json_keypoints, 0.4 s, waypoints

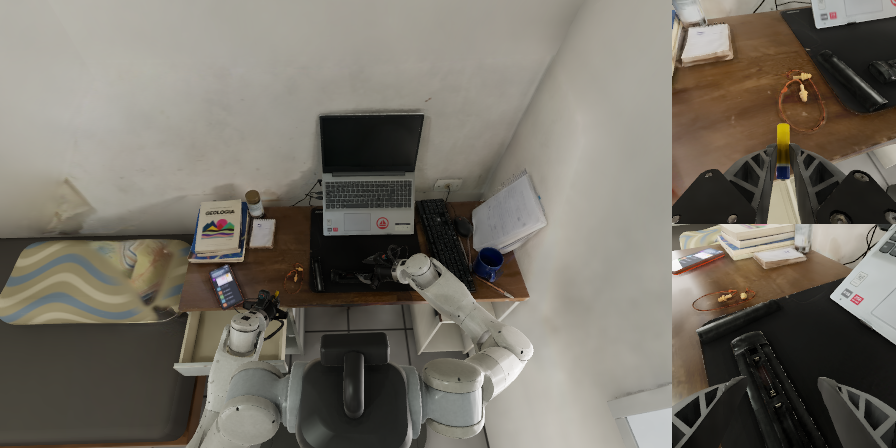R 478 -70 59, 37 72 -59, 88 -47 -3, 61. L 372 237 63, 70 -22 -68, -29 -96 0, 10. Camera -123 35 1239, 56 -1 -83, -2 -100 0
{"right": {"points": [434.5, -156.8, 129.4, 442.7, -51.1, 59.9, 514.3, -89.6, 57.4]}, "left": {"points": [287.5, 263.4, 143.8, 367.6, 223.3, 62.6, 376.3, 251.7, 62.6]}}

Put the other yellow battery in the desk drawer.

{"right": {"points": [400.2, -66.8, 137.7, 445.0, 23.8, 62.2, 494.2, -36.3, 59.3]}, "left": {"points": [218.5, 312.0, 112.8, 302.6, 297.8, 27.8, 303.6, 317.7, 27.9]}}
